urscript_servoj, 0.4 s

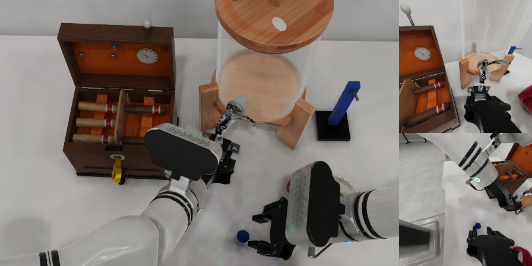R joints 14 93 -119 -94 70 60 -51, 281 -96 59, 13 53 -84, 97 -24 -1, 35. L joints -43 -116 154 79 10 -50 -78, 416 -33 62, 67 -34 -66, -45 -89 1, 36. Camera 111 6 768, 44 -2 -90, -4 -100 0
servoj([0.2500, 1.6246, -2.0722, -1.6401, 1.2179, 1.0449, -0.8920]) # right
rq_move(110) # right
servoj([-0.7531, -2.0235, 2.6859, 1.3704, 0.1818, -0.8686, -1.3697]) # left
rq_move(107) # left

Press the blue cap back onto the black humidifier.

servoj([0.2520, 1.6259, -2.0846, -1.6321, 1.2113, 1.0491, -0.8997]) # right
rq_move(106) # right
rq_move(191) # left
